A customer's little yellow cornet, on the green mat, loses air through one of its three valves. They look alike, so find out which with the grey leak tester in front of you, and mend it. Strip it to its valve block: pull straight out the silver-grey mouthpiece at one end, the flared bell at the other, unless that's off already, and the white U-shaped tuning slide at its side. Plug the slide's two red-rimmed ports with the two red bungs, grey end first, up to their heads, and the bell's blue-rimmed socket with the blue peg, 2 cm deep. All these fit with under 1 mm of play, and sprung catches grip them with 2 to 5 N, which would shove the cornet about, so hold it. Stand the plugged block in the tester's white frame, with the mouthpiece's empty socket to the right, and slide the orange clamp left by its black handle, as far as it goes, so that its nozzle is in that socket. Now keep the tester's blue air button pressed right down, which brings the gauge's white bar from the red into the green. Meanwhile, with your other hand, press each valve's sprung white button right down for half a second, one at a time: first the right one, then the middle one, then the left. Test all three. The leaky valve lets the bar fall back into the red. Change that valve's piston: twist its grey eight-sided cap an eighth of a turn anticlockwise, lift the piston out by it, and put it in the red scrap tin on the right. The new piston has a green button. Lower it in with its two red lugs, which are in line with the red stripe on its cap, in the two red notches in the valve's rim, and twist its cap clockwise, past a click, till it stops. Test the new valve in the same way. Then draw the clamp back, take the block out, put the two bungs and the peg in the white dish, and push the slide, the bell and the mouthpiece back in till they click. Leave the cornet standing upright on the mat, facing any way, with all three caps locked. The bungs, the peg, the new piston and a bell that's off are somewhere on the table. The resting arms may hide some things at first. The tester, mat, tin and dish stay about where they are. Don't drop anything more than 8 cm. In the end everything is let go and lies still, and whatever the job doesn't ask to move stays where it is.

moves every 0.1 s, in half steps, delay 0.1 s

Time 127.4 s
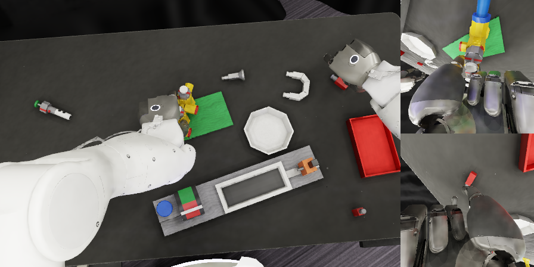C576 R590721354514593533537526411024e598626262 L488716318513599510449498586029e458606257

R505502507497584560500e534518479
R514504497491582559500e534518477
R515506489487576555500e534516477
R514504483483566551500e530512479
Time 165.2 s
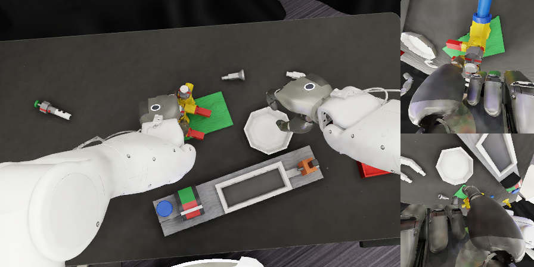C576 R546702316482598495526500404024e590591260 L488713318513599509449499586029e457601256

L497394508
L498396504
L500396504e501414464
L500396502e508418459
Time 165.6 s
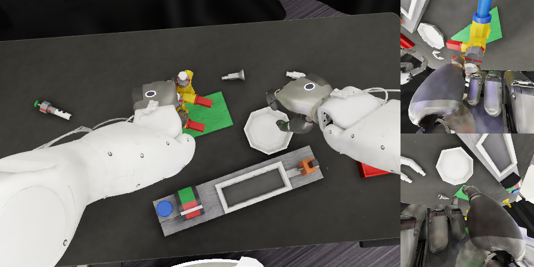C576 R547702316482598495526500404024e590591260 L488690318513599509448499586029e455584250

L500396502
L500396504
L498440504
L500486502e509488491
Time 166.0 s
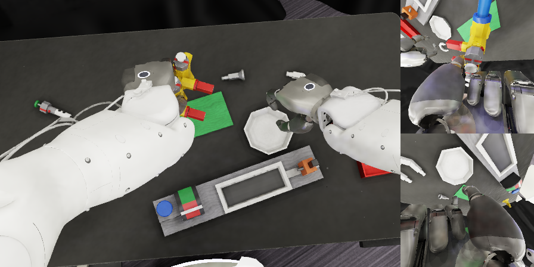C576 R547702316482598495526500404024e590591260 L488672318513599510449498586029e454572243

Le512496497
hold
hold
hold
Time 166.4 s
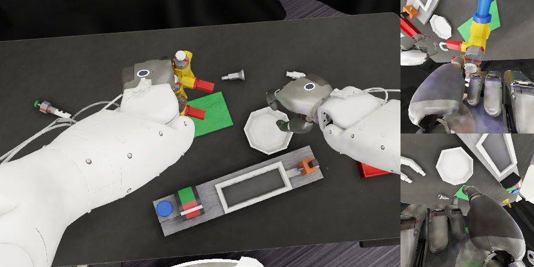C576 R547702316482598495526500404024e590591260 L488672318513599510449499586029e455570242

L500468500
L500438500
L500460502
L498492502e509492493
Le510496497
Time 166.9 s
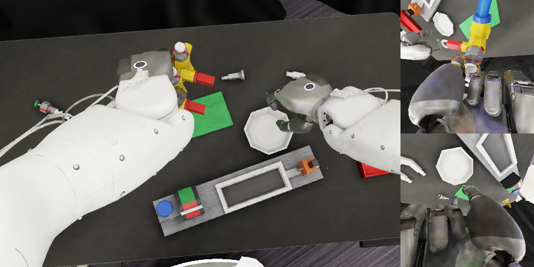C576 R547702316482598495526500404024e590591260 L488664318513599510448498586029e455566239

hold
hold
L504506496498504500490e500504502
L515524491498510504490e501512510
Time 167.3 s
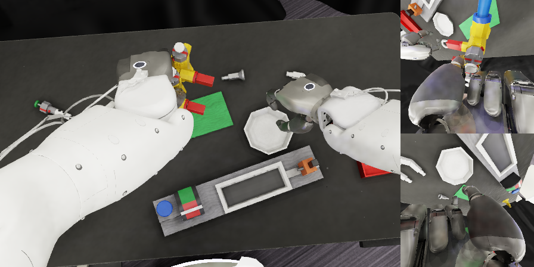C576 R547702316482598495526500404024e590591260 L488664318513599509449499586029e456567239

L528546482497520508490e500524522
L541564471495530508490e502534528
L552578460495536508490e501544534
L565586449497542506490e501554536
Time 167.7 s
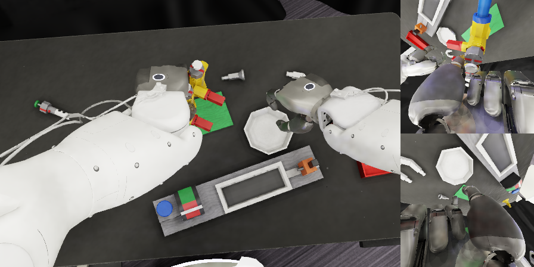C576 R547702316482598495526500404024e590591260 L497677313509600504469498595029e456574245

L574586438496546504490e501560536
L581584429496548502490e503564534
L585578423498546498490e503568532
L585566419499544494490e502568526
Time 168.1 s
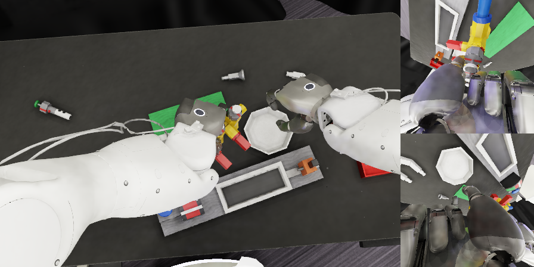C576 R547702316482598495526500404024e590591260 L515695299508600500505500600029e456588252

L581554419499542490490e502562522
L573542422501538488490e503556516
L560530433501530490490e503548512
L545520450499520492490e503536508
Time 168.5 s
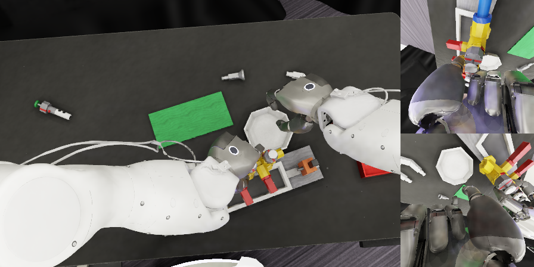C576 R547702316482598495526500404024e590591260 L531705283516599497533497594029e456599256

L527510470501512494490e502520504
L511504487e502508502
L502502496
hold
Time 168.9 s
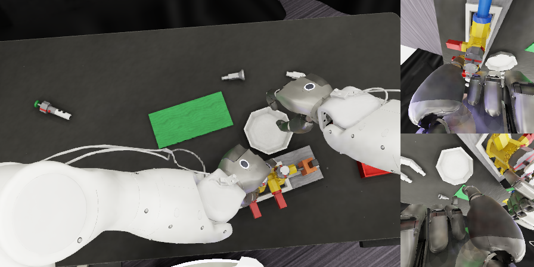C576 R547702316482598495526500404024e590591260 L534706280518598497538496593029e456603257

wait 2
L498504498
L498506496
L498506496
L498506498
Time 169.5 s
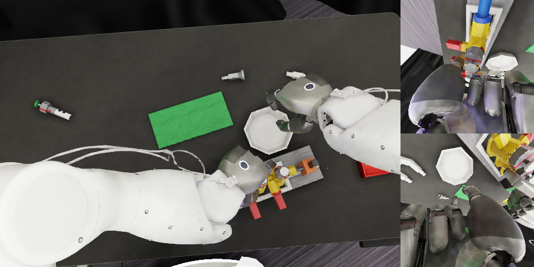C576 R547702316482598495526500404024e590591260 L534707279518598497538496592029e456604257

L498508498
L498508498
L498506498e488512501
L498506498e488514501
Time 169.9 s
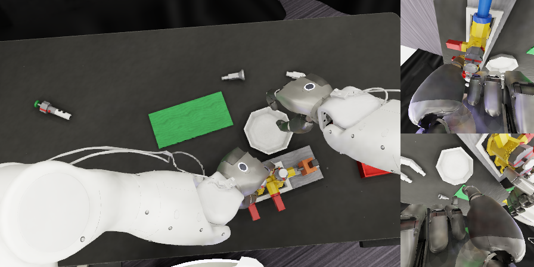C576 R547702316482598495526500404024e590591260 L533708278518598497538496592029e456605257

L498506500
L500508500
L500508500
L500508500
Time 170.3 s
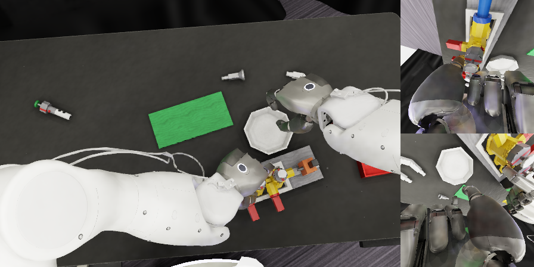C576 R547702316482598495526500404024e590591260 L533710278518598496538496592029e455607257

L500508500
L500508500
L500506500e490514501
L500504500e488514501
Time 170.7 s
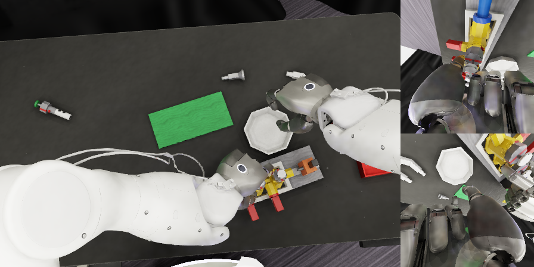C576 R547702316482598495526500404024e590591260 L533711278518598497538496592029e455608258

L498504502
L500504500
L500504500
L500504500
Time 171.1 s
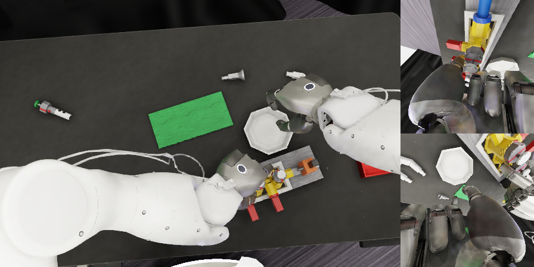C576 R547702316482598495526500404024e590591260 L533712278518598496538496592029e454610258

L500504500
L500500500
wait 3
L500500500500500500520
L500500500500500500520
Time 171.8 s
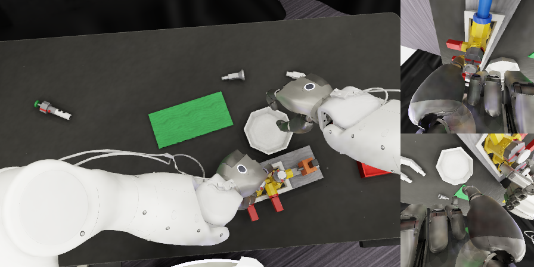C576 R547702316482598495526500404024e590591260 L533712278518598496538496592029e455610258

L500500500500500500513
hold
hold
hold
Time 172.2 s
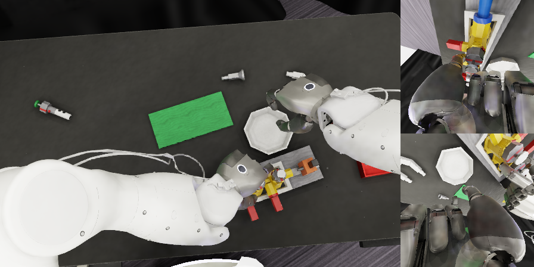C576 R547702316482598495526500404024e590591260 L533712278518598496538496592041e454608257

hold
L500470500
L500438500
L500430502
L500430502
L498462502500500500460
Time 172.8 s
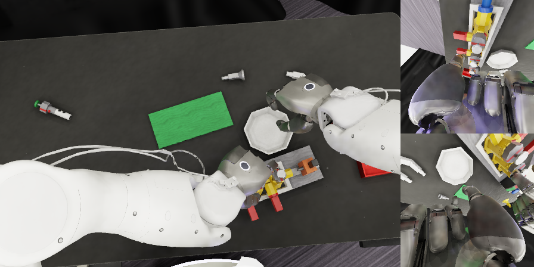C576 R547702316482598495526500404024e590591260 L534698278518598496538496592041e451602256

L498492502500500500460
L500500500500500500490
hold
hold
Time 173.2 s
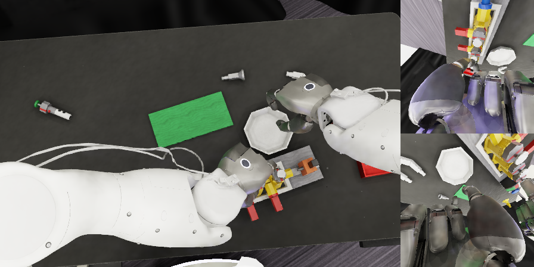C576 R547702316482598495526500404024e592590258 L533697279518598497538496592000e450599256

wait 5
R517500491500500498500e511496493
R557498467501498494500e542488476
R592498436501496494500e574482454
R590500410500492498500e590486438
R563500399500490502500e588494431
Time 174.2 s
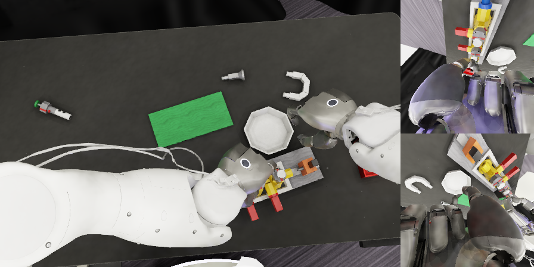C576 R563702302486599494531499405024e602588251 L533697279518598497538496592000e450599256

R532500410499492506500e572502438
R509498443499496508500e544506460
R502498480e515502485
hold
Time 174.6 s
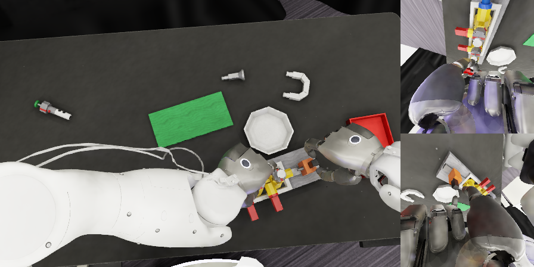C576 R567702289483598493535499406024e614588242 L533697279518598497538496592000e450599256

hold
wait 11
R502520504e497514512
R505556508500498500500e495542532
R506562505e495548532
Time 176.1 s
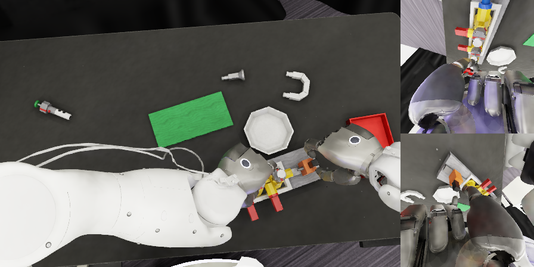C576 R567706290483598493535500406024e614590243 L533697279518598497538496592000e450599256

R502530498e499522514
R500504500
hold
hold
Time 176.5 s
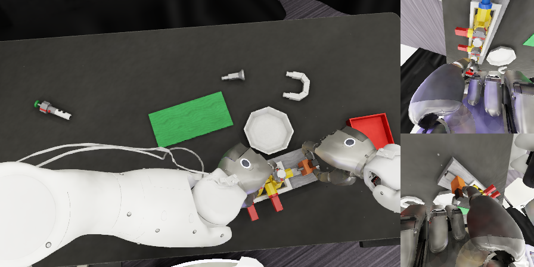C576 R568711290483598493536499407024e613596247 L533697279518598497538496592000e450599256

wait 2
R500500500500498500475
R500500500500498500475
R500500498500500500490
R500500500500500500490
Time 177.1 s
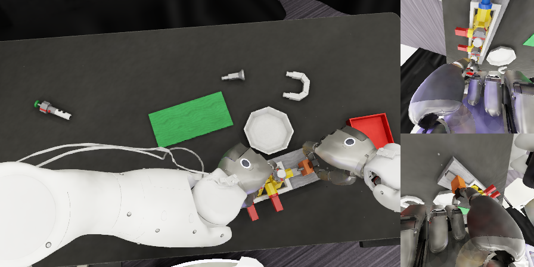C576 R568711290483598493536499407013e613595247 L533697279518598497538496592000e450599256

R500500500500500500490
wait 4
R496500498
R494500497
R494500497
R494500497
R494500497
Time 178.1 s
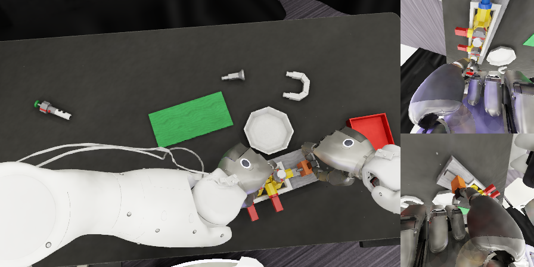C576 R567711290483598493536499407013e613595247 L533697279518598497538496592000e450599256

R492500497
R492500497
R494500497
R492500497
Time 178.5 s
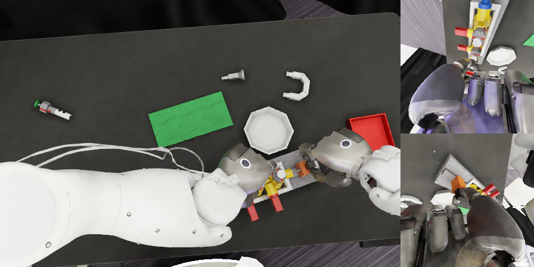C576 R566711289483598493536499407013e612595247 L533697279518598497538496592000e450599256

R492500497
R492500497
R494500497
R494500497
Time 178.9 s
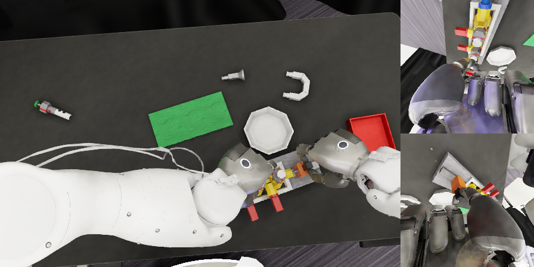C576 R564711289483598493536499407013e612595248 L533697279518598497538496592000e450599256

R492500497
R492500497
R494500497
R494500497
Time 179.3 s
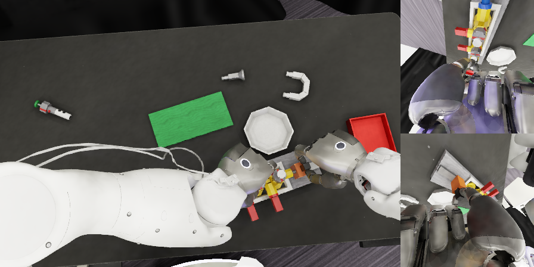C576 R563711288483598493536499407013e611595248 L533697279518598497538496592000e450599256

R492500497
R492500497
R494500497
R494500497
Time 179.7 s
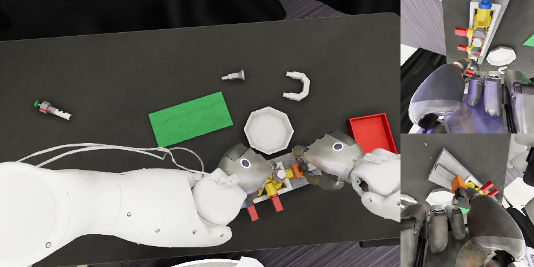C576 R562711288483598493536499407013e611595248 L533697279518598497538496592000e450599256

R492500497
R492500497
R494500497
R500500500
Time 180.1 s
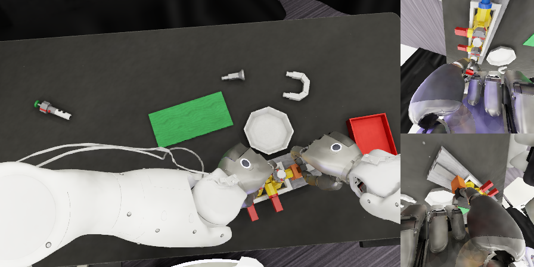C576 R561711287483598493536499407013e611595249 L533697279518598497538496592000e450599256

R500500500
hold
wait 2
R498500500500502500519
R498500500500502500519
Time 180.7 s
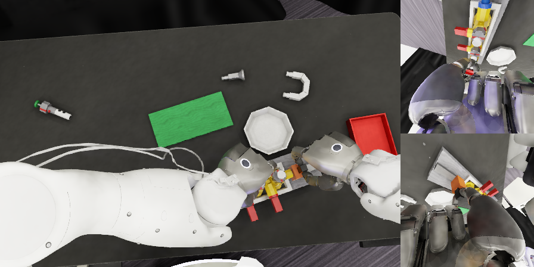C576 R561711287483598493535499406014e611595248 L533697279518598497538496592000e450599256

R500500500500500500512
hold
hold
hold
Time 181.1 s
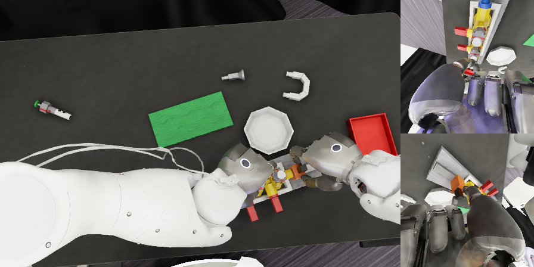C576 R561711287483598493535499407026e611594247 L533697279518598497538496592000e450599256

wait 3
R500478500
R500458500
R500452500500500500472
R500452500500500500472
R500474500
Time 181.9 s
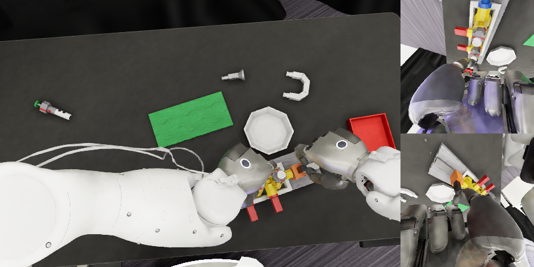C576 R561701287483598493535499406000e612589244 L533697279518598497538496592000e450599256

R500494500
hold
hold
L500470500
L500440500
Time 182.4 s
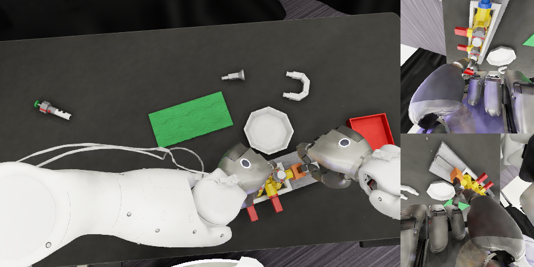C576 R561701287483598493535499407000e612587242 L534694278518598496538496592000e450598255

L500462502
L500492500e504488496
Le506492499
hold
